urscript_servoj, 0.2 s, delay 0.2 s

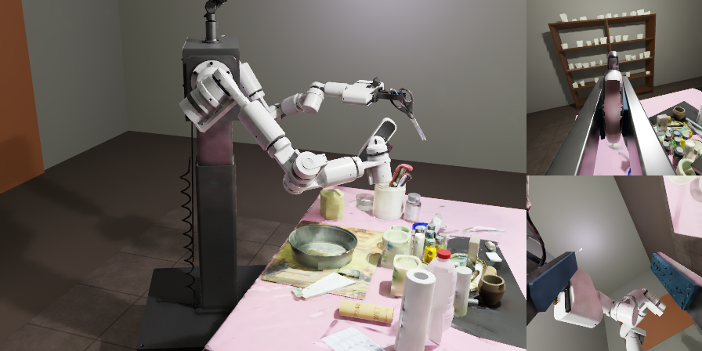R joints -49 61 55 -71 118 59 45, 545 -115 335, 24 96 -16, -56 0 -83, 78. L joints -121 -107 145 -83 35 35 -39, 637 -57 458, 81 -59 2, -58 -80 -12, 9. Torso joints 154. Base. Camera 40 -2029 905, 6 94 -34, 100 -6 0
servoj([-0.8509, 1.0725, 0.9579, -1.2344, 2.0609, 1.0309, 0.7823]) # right
rq_move(44) # right
servoj([-2.1074, -1.8758, 2.5337, -1.4553, 0.6124, 0.6060, -0.6860]) # left
rq_move(232) # left
set_torso([0.154])
set_base([0.000, 0.000, 0.0000])

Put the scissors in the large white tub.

servoj([-0.8391, 0.9930, 0.9726, -1.3230, 1.7042, 1.2959, 0.8025]) # right
rq_move(255) # left
set_base([0.000, 0.000, -0.0002])
